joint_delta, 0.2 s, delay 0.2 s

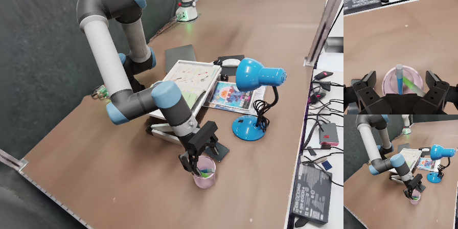R joints -221 -62 97 -148 -79 -24, 652 -331 146, 41 -11 -91, -26 -97 0, 85. Camera 796 -599 729, -45 52 -72, 86 47 -20

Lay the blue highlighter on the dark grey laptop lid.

R503526492484505489501
